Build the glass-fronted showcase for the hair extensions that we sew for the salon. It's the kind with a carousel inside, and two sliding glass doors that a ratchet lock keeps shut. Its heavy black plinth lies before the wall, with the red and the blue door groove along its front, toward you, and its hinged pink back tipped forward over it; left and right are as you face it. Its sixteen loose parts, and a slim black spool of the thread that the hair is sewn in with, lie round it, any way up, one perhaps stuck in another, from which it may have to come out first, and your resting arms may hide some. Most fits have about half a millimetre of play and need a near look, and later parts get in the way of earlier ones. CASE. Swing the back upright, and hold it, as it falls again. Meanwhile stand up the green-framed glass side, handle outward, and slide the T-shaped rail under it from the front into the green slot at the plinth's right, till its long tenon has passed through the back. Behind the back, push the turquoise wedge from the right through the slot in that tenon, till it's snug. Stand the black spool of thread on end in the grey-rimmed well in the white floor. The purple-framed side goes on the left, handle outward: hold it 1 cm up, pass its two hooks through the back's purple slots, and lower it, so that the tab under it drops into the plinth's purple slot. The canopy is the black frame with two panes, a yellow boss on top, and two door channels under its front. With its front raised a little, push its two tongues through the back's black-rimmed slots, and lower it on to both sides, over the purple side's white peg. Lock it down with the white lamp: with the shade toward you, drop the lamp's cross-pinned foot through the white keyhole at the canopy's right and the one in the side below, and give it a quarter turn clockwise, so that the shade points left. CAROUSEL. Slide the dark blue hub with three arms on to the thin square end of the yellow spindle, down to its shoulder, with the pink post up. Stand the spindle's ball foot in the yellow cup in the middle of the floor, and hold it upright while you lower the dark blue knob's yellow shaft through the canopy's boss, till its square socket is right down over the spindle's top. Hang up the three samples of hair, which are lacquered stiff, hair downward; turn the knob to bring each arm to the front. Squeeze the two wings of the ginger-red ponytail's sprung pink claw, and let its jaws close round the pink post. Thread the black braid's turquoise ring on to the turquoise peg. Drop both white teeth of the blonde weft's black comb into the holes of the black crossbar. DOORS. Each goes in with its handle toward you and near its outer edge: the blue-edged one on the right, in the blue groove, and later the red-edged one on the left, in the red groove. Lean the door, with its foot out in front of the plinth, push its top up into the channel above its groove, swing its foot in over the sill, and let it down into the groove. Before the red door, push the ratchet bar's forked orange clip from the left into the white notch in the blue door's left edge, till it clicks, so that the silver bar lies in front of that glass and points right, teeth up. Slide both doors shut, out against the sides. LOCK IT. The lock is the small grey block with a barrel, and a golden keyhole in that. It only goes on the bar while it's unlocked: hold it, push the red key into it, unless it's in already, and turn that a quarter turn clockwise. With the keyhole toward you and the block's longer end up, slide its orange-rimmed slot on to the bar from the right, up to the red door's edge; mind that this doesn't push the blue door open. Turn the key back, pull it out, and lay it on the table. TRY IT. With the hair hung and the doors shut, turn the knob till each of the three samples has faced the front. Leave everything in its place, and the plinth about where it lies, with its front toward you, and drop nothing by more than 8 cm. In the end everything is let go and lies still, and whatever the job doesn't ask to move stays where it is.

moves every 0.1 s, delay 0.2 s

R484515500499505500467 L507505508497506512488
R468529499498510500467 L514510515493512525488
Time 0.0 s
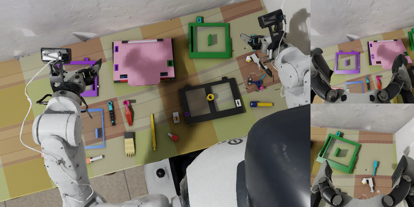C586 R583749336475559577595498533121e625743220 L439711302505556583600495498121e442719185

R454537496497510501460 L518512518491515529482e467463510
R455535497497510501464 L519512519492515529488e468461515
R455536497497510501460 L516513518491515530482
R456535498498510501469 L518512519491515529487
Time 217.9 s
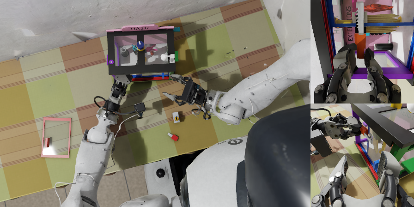C586 R504760286409514539539499592060e600688291 L471768302540501592500600499013e440717180

L504500499
L503500499
hold
hold
hold
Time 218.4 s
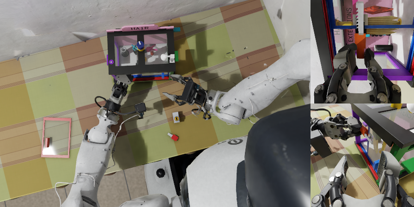C586 R504760286409514539539499592060e600688291 L472767302540501591500600499013e440717181

hold
L503501501500501499490
L506501502500502498490
L504501502
L501500501
L501500501
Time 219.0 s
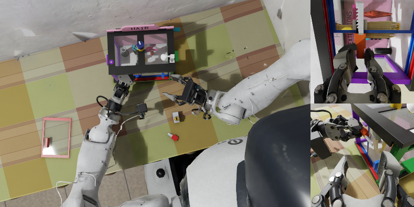C586 R504760286409514539539499592060e600688291 L474768302542501591502600499013e441718181

hold
L502500501501500501490
L502500501502500501490
L503500501499500500490e505504495
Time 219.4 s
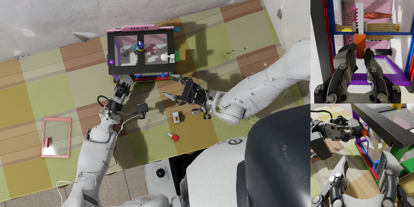C586 R504760286409514539539499592060e600688291 L475768302542500591501600499013e441718181

L503501501495500499490e501500492
L502498500498499499490
L501498500502499500490
hold
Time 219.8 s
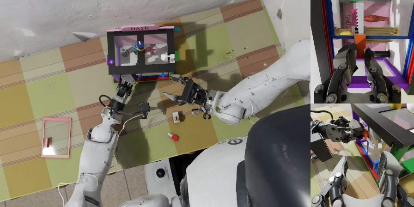C586 R504760286409514539539499592060e600688291 L476768302542503591502600496013e442719180

hold
hold
hold
L499499501
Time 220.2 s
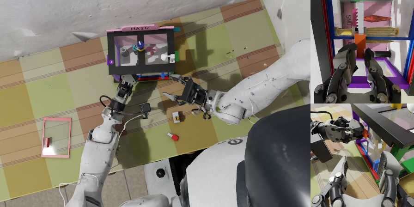C586 R504760286409514539539499592060e600688291 L477768302542501591502600498013e443719180

L499498501500499501490
L499498501
L500499500
L500500499
L501500500
hold
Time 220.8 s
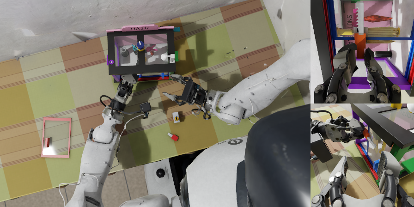C586 R504760286409514539539499592060e600688291 L477767302541501591501600498013e443719179

L501500500
L502500500
L503500500
L504501500
L504501500
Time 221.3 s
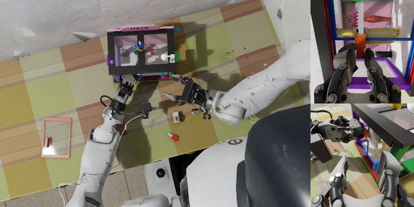C586 R504760286409514539539499592060e600688291 L477767302541501591501600498013e443719179

L503500500
L503500500
L503500500
L503500500
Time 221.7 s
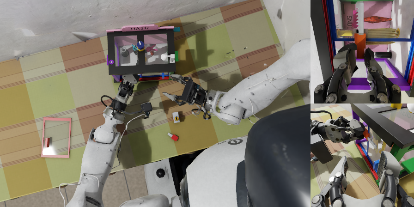C586 R504760286409514539539499592060e600688291 L478767302541501591501600498013e443719179

L503500500
L502500500
L502500500
L502500500
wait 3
L502501500500501501490
L503501500
L501500500
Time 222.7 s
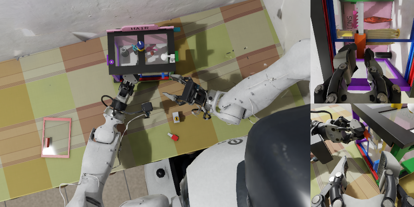C586 R504760286409514539539499592060e600688291 L479767302542502591500600498013e443720179

L500500500
L500501500
L501501500
L503501500
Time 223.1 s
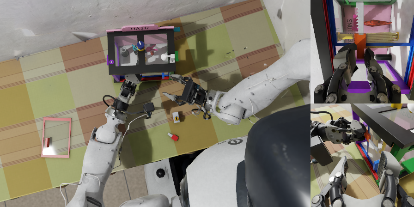C586 R504760286409514539539499592060e600688291 L480767302542502591500600498013e443720179

L503501500
L502501499
L502501499
L502501499
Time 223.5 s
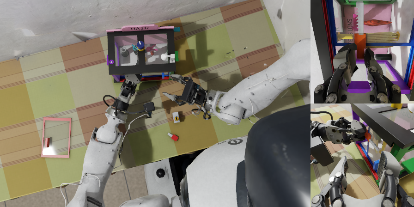C586 R504760286409514539539499592060e600688291 L480767303541502591500600498013e443720179

L502501499
L502501499
L502501499
L502501499
L502501499
L502501499
L502501499
L502501499
L502501499
L502501499499500500519
L502501499499500500519
L502500499500501500515
L498498501
L495501501
L496501501
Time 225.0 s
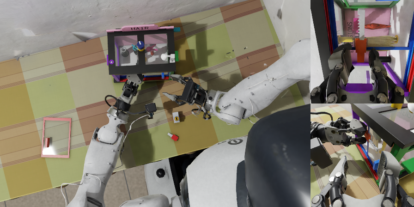C586 R504760286409514539539499592060e600688291 L482767302542502591500600498031e443720179

L497500501
L498499500
hold
hold
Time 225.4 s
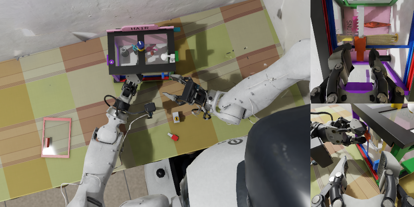C586 R504760286409514539539499592060e600688291 L481768302542502591500600498031e443719179

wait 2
L495500489498501500500
L490500479497502500500
L489502472486508501500
L490503470476514500500
L488498470474518500500
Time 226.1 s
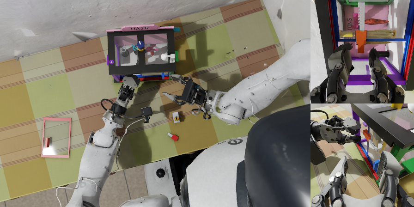C586 R504760286409514539539499592060e600688291 L478769295546512588500599487031e438712177

L489498471473518500500
L487497475474517502500
L488497476475517503500
L488499481475516506500
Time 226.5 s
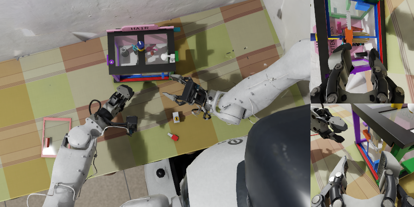C586 R504760286409514539539499592060e600688291 L473771281566543561491585449031e427696177

L488500485475515509500
L491499491479514512500
L493499495481513514500
L497500498482514516500
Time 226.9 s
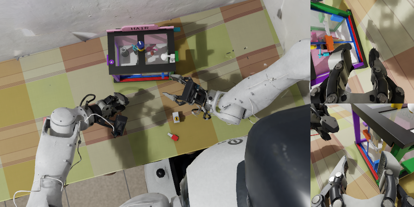C586 R504760286409514539539499592060e600688291 L469773271568570524467558425031e424691184

L497500502483514518500
L499500505485514520500
L498501506486515521500
L493502502487516519500
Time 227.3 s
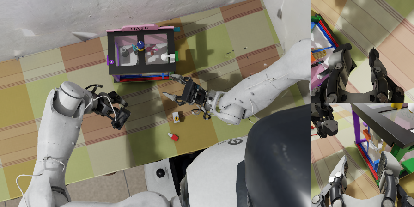C586 R504760286409514539539499592060e600688291 L465776267542590486437518425031e425693200

L487503499488516518500e504482544
L478504494490515515500e502476535
L471504490492515512500
R504508491499495496500 L467505487493513509500
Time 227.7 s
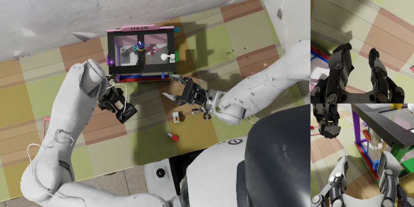C586 R504760286409514539539499592060e600688291 L459777265518593466421493439031e427689213

R509516481499490493500 L468505486494512506500
R512518477500488491500 L463505483496512503500
R512519477500488491500 L460505481497512502500
R512518478500488491500 L454506478498510500500
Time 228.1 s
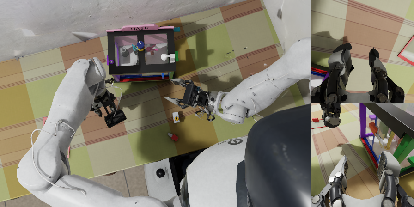C586 R507765279407522528529497596060e598685291 L445779259503590457412482456031e426683217

R513519478500488491500 L452506476498511498500
R512518478499488491500 L449506474498510497500
R512518477499489491500 L448506474499510497500
R512517477500489491500 L447507473499510497500
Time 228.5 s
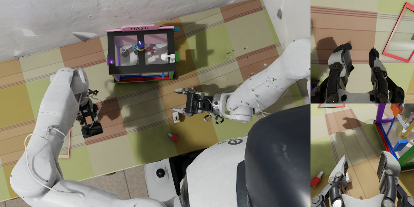C586 R512773270407534512511496599060e594681291 L426782249498589455405485473031e424679213

R513518477500488491500 L447507472498511496500
R512518478500488491500 L447506472498511496500
R512519478500488491500 L446506472499510496500
R507511488500493495500 L446506472499510496500
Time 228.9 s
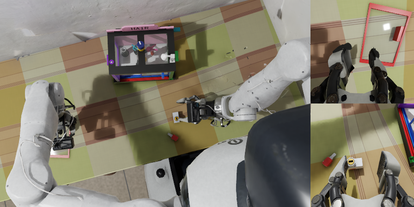C586 R516781260412546496494497600060e589679290 L405785239497589454401492490031e423678210

R502503498 L447506471498510497500
Re495498498 L469504483498505499500
L489501494
hold
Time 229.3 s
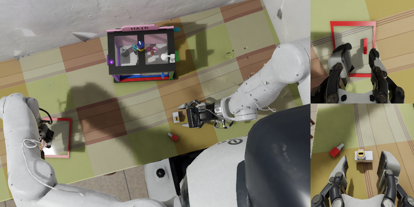C586 R518783257414550491488498599060e586678289 L386787229496588453400497503031e423679211

hold
hold
R497507501 L501509500
R495513500500499500500 L501516499
R495514498 L501517498
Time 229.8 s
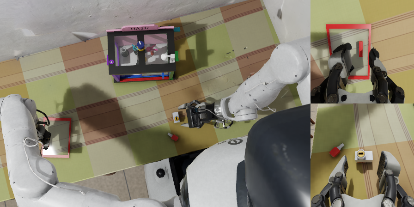C586 R517784258414550491488497599060e585679289 L386789230496589454400497503031e424680212

R496511498 L500513498
R497509497 L500510499e505502514
R498508497 L499508500e505500515
R498507497 L495504499
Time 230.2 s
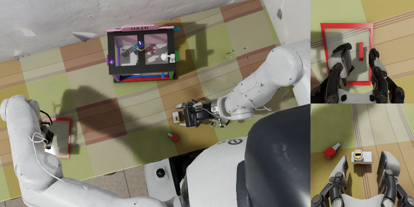C586 R516788257414550490487497599060e584682288 L387795230498589454400498502031e426683215

R498506498 L497505499
R498505497 L500506499
R498505497 L500506500
R498506497 L500506500e505501512
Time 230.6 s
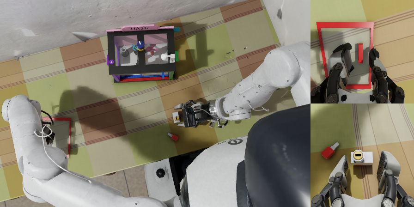C586 R515790257414550490487497599060e583685287 L386797229496588453400497503031e428684219

R499504498 L500504500e505498513
R500502498500499500460e504503501 L495498498498502501468
R500501499500499500460e505502502 L497498499499501500468
R500501499499501500460 L499500501500501500482
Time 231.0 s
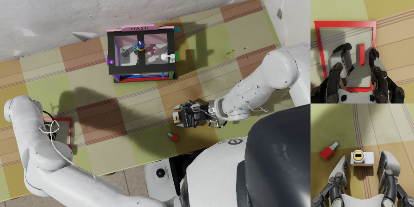C586 R514792257414550489486497599047e583686287 L386799229496588453400498503018e429685222

R500501499500501500460 L500500500500500500491
R500501499500500500460 L500500500500500501491
R500501499500500499460 L500500500500500500491
hold
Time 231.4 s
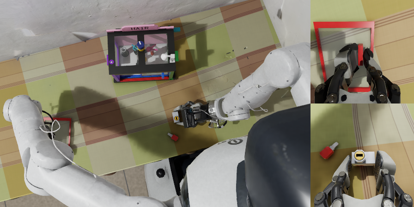C586 R514792257414550490486497599045e584686288 L386799229496588453400497503010e429685222

hold
hold
hold
R506488501500500500490 L501485500
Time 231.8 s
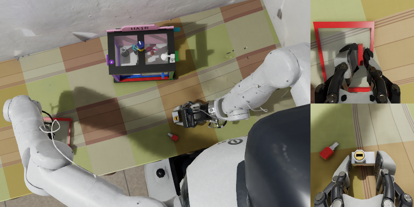C586 R514792257414550490486497599045e585685288 L386799229496588453400498503010e428683221

R511474503500501501490 L501470500
R507472511500505505490 L506464506501499503491
R501477516501508508490 L516466511502499504491
R497482517501511510490 L532468520503499505491e496458492
R495485517500513511490 L540469524503497508491e500459497
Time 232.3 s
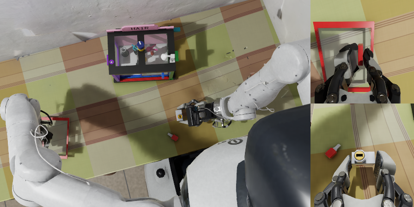C586 R517783260411546496493496600045e589682290 L389786231493588453400494502010e425672217

R495488517499514512490 L545470528506498508491
R494488519500514513490 L546472528509499507491
R494488520500514513490 L546475528514500505491
R494488519500514513490 L546477529518500504491e500474480
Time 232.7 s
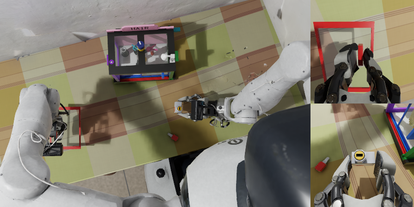C586 R515777268406530514513495599045e597689290 L406775241484590460402481496010e424658212

R495488519501515512490 L546480530523501503491e500478474
R495488519501515512490 L544480531526502503491
R496493511500508508490 L547484529528502501491
R499498503499502503490 L548488529529503500491
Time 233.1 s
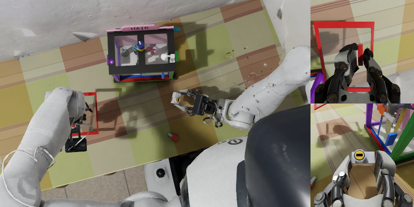C586 R513772277407513534534498594045e602697289 L424767255478597491403477490010e423652202

R500498501 L548496523527503498491e497510478
R499497501 L547502518524504497491e498509490
R499497501 L547513510520504496491
R499498501 L548524505517504495491
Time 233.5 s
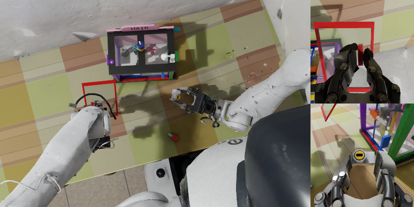C586 R513773277407511536536499593045e604700288 L443764268479592532402483486010e421656194

L548534497513505494491e499517533
Re507503500 L547540494510506493491e502522542
Re507503500 L535536501510505495491
L523529510512503497491
